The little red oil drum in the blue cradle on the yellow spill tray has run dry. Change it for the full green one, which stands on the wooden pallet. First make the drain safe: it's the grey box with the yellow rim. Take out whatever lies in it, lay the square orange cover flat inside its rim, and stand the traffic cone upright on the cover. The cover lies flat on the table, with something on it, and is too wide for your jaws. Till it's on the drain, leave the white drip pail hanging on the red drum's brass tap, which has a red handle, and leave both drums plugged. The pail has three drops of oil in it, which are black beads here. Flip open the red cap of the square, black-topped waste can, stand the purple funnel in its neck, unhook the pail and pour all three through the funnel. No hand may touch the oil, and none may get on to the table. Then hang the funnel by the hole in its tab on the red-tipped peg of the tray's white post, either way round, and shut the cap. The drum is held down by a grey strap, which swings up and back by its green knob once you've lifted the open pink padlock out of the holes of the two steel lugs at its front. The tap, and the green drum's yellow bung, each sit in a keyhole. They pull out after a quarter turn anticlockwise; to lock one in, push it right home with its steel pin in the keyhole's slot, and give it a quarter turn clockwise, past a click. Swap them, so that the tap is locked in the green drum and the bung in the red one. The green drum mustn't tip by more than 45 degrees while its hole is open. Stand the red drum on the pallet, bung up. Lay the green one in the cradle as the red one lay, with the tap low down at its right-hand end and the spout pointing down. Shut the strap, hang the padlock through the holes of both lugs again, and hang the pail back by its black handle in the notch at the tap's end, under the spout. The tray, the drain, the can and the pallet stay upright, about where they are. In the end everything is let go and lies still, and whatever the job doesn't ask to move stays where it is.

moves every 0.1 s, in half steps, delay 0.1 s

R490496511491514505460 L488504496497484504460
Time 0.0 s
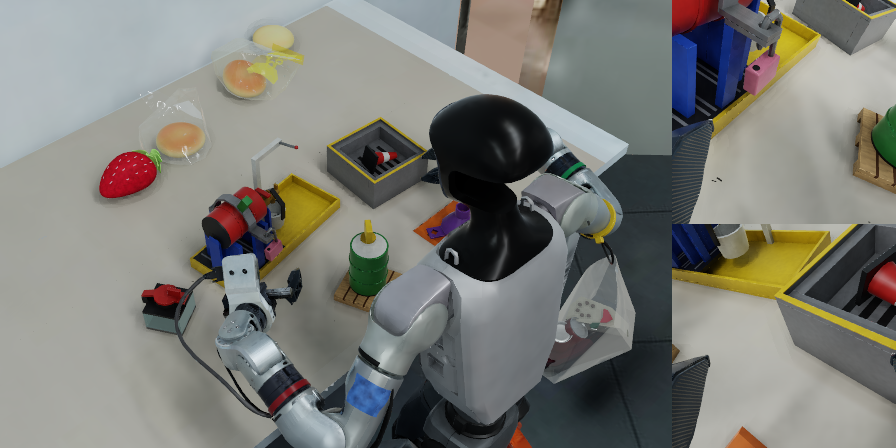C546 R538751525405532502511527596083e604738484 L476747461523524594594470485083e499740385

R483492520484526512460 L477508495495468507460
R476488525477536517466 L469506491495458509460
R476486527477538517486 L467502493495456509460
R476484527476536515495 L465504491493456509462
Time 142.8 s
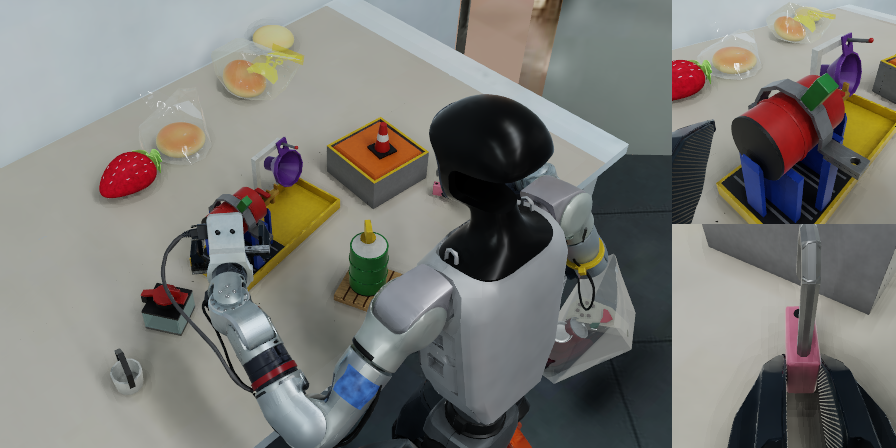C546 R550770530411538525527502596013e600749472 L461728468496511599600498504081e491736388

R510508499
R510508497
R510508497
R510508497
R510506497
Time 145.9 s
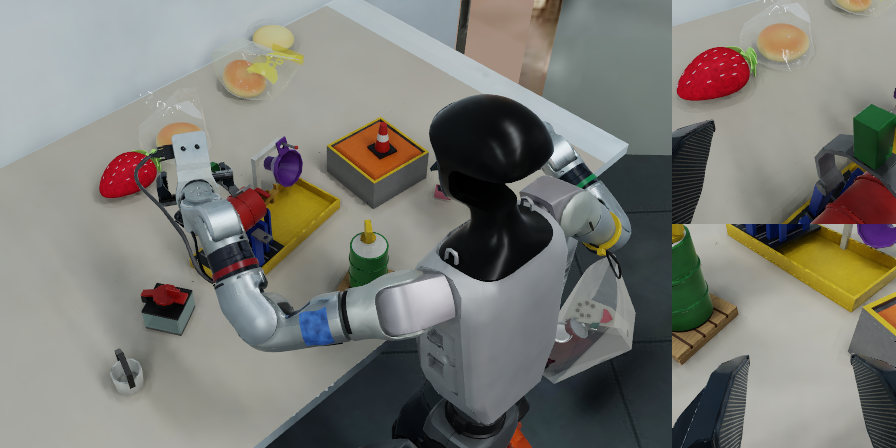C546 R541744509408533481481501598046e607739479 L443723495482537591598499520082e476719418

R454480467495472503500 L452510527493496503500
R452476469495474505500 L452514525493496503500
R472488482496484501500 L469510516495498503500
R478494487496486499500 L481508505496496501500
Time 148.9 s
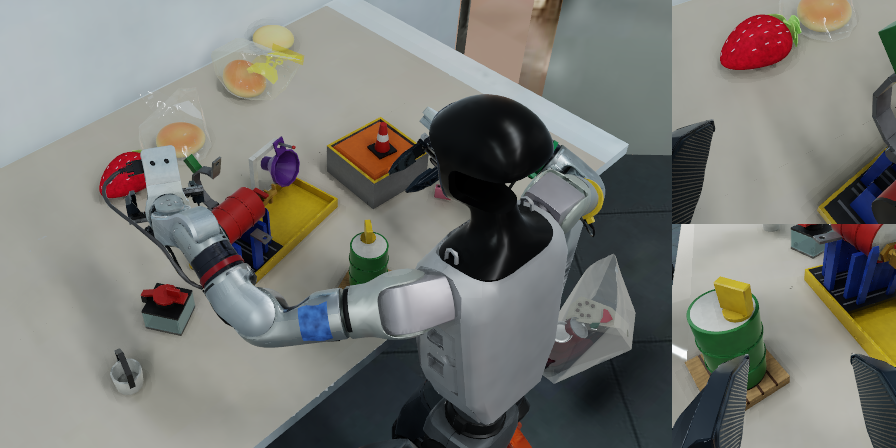C546 R525736499418529451449502586046e599733493 L433728485478545587597502524082e475716415

L552480479516514500500
L570490492518516501500
L580494490518518501500
L582488492520518501500
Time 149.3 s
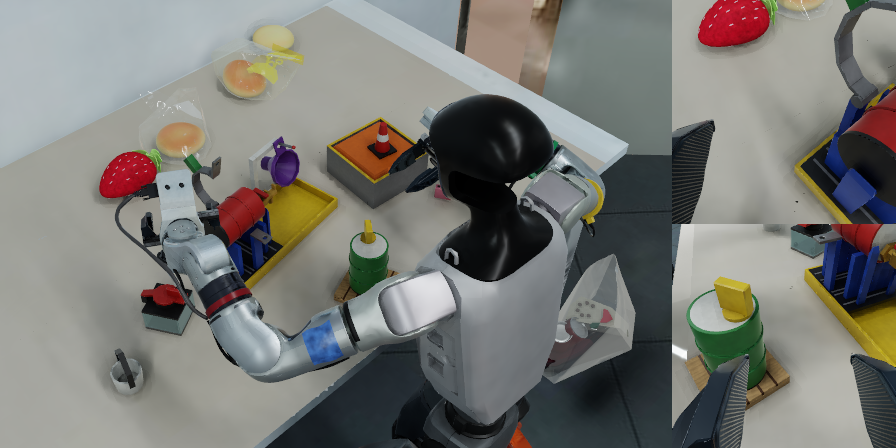C546 R525736499418529451449502586046e599733493 L443733478485544589598499517082e477722403

L582486492520518503500
L582490492520518503500
L561480499518514503500
L559484497518514501500
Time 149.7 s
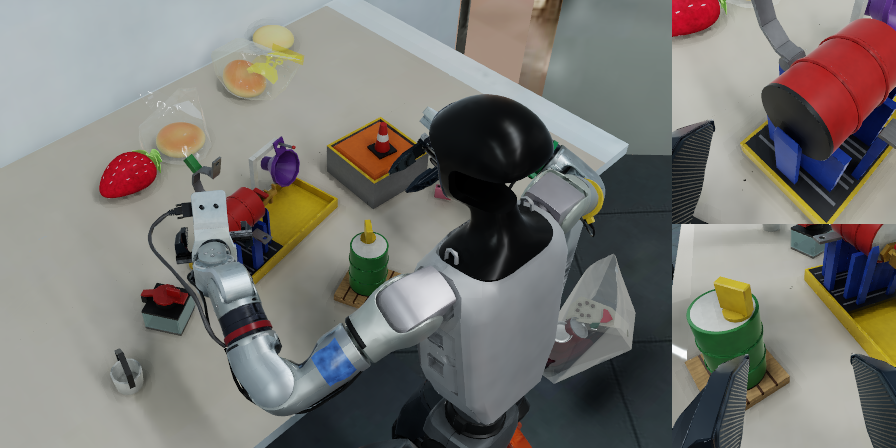C546 R525736499418529451449502586046e599733493 L455736475492541591600499510082e481726395

L564492491518514501500
L577504485516516500500
L555488494516512502500
L555488494516512502500
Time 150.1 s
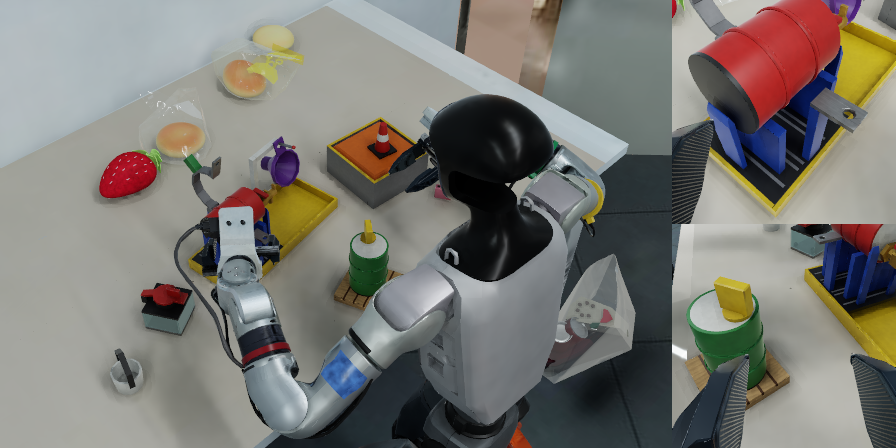C546 R525736499418529451449502586046e599733493 L466740472499538593600497502082e486730389

L560498491516512500500
L573508484516514500500
L552494491516510502500
L554494490514512504500
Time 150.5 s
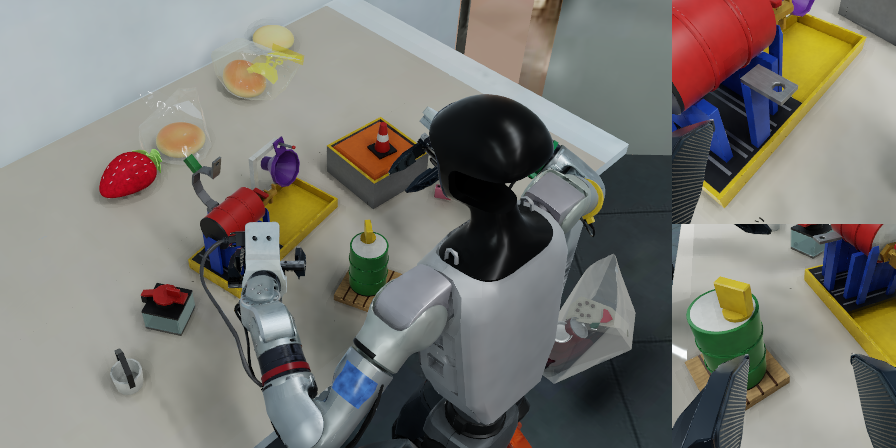C546 R525736499418529451449502586046e599733493 L476743469505534594600496496082e492733384

L563502487514512502500
L575512483514514500500
L558504490512512500500
L558504490512514502500
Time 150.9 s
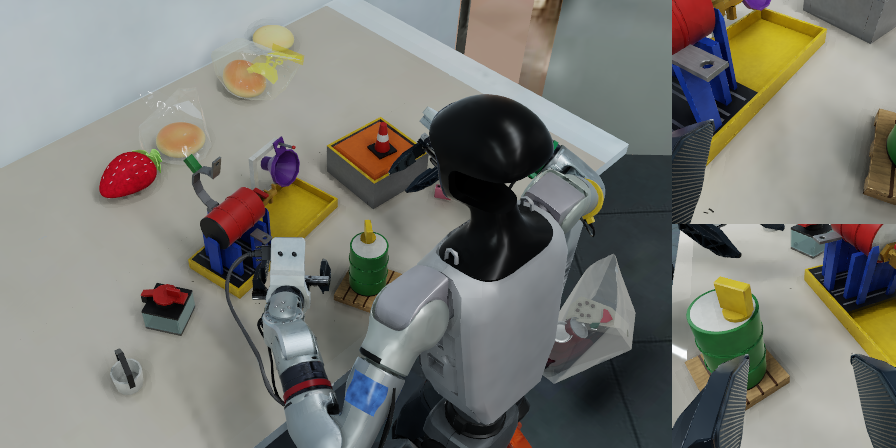C546 R525736499418529451449502586046e599733493 L486746466511530595599497490082e499735379

L567510486512514502500
L577516483512514500500
L560506489510512499500
L552502491510512499500
